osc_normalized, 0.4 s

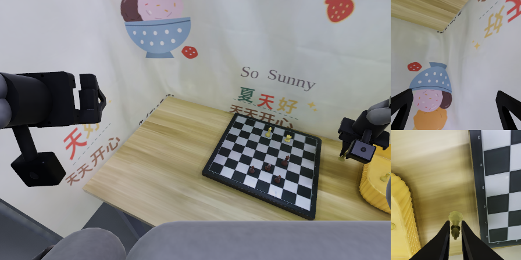R 400 -371 102, -4 0 -100, 61 79 -2, 12. L 322 263 343, 78 0 -62, -4 100 -4, 89. Base. Camera 61 60 542, 70 0 -71, 0 -100 0

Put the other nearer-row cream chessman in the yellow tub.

[-0.094, -0.211, 0.031, 0.027, -0.044, -0.087, 1.00, 0.000, 0.000, 0.000, 0.000, 0.000, 0.000, -0.98, 0.000, 0.000, 0.000]
